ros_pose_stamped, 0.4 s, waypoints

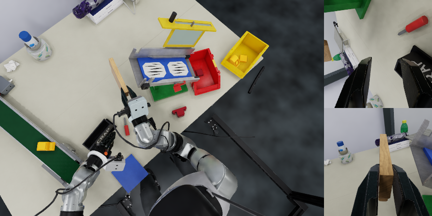R 385 -73 223, 98 -18 2, -18 -97 -17, 14. L 307 55 120, 41 -70 -59, -23 55 -81, 33. Camera 136 -33 823, 21 -16 -96, -60 -80 0
right_pose: {position: {x: 0.3847, y: -0.0732, z: 0.2232}, orientation: {x: 0.688, y: -0.125, z: 0.715, w: 0.004}}
right_gripper: {position: 0.0139}
left_pose: {position: {x: 0.3070, y: 0.0546, z: 0.1204}, orientation: {x: -0.199, y: 0.869, z: -0.433, w: 0.137}}
left_gripper: {position: 0.0333}

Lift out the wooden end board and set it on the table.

right_pose: {position: {x: 0.3767, y: -0.0755, z: 0.1814}, orientation: {x: 0.687, y: -0.060, z: 0.724, w: 0.020}}
right_gripper: {position: 0.0000}
left_pose: {position: {x: 0.3180, y: 0.0574, z: 0.1471}, orientation: {x: -0.192, y: 0.821, z: -0.505, w: 0.185}}
left_gripper: {position: 0.0337}
